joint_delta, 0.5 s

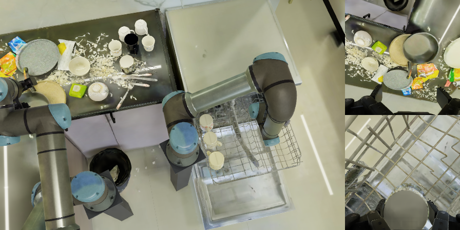R joints -17 -29 111 -172 -90 -130, -19 -750 -267, 0 0 -100, -41 91 0, 67. L joints 72 -126 112 -104 -82 -15, 379 266 428, 48 0 -88, 0 100 0, 88. Camera -331 16 1489, 32 -17 -93, -47 -89 0

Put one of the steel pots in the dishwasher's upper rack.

R501524489487500501459
